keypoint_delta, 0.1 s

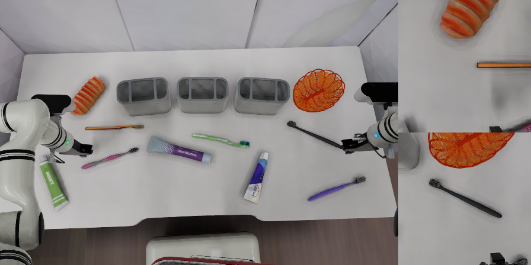R 413 749 187, 0 100 0, 100 0 0, 0. L -342 833 194, 0 100 0, 100 0 0, 0. Camera 877, 1 95 30, 100 -1 0

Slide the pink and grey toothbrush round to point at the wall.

R500500500 L500504500
